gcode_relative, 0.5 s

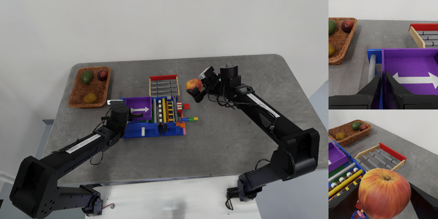R 410 -145 234, 62 59 -52, 69 -73 -1, 74. L 371 170 159, 87 -3 -49, -3 -100 1, 3. Camera -134 23 865, 57 -4 -82, -8 -100 -1

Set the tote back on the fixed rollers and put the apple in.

T1 G91 G1 X0.0 Y0.0 Z0.0 A0.0 B0.0 C0.0 S32.7
T2 G91 G1 X-0.1 Y-0.4 Z0.2 A0.2 B0.0 C0.0 S60.1
